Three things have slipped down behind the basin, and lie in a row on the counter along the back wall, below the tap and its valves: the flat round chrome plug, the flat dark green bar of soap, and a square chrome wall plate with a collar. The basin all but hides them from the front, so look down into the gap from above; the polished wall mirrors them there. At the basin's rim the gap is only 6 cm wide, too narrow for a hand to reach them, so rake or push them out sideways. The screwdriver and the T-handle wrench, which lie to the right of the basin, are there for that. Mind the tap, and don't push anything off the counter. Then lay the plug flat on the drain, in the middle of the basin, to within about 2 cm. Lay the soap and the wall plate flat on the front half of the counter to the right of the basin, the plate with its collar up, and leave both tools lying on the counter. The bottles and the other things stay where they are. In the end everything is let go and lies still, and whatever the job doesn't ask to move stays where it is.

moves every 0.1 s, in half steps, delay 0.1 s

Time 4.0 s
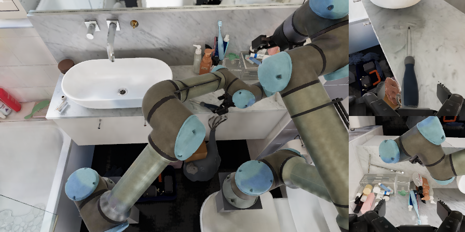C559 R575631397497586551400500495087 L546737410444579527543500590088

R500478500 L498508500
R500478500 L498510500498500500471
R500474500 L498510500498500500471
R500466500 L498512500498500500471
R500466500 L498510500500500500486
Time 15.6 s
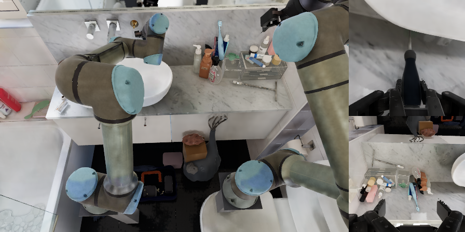C559 R576611397497586551400500495087 L455684487468567567406483472034

L488524499495514520490
L490524499495512518490
L488524499495512516490
L488522499497512516490
L492518499499510512490
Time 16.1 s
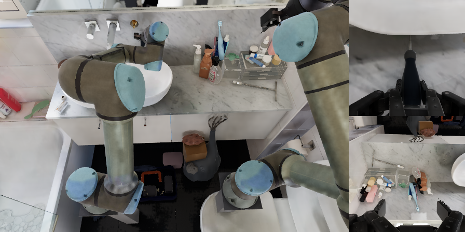C559 R576611397497586551400500495087 L452689486466564569407468483034

L494518498499506510490
L494516498499504508490
L492516497497504508490
L492516499499504508490
L492514499498504506490
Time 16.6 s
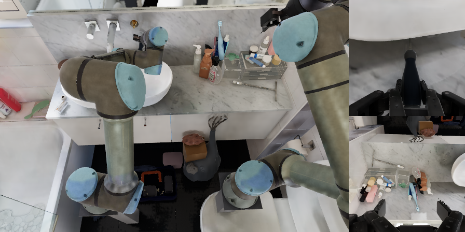C559 R576611397497586551400500495087 L451691486464562570409462487034

L494514498498504506490
L496510498498504504490
L498510500
L498512500
L500512500
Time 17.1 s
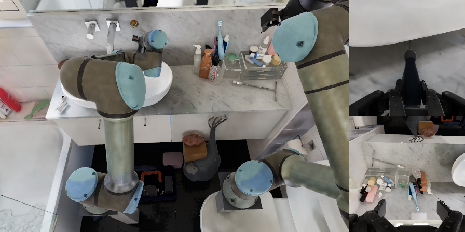C559 R576611397497586551400500495087 L450693486464561570409459489034

L500510500
L500510500
L500512500
L500512500
L500510500
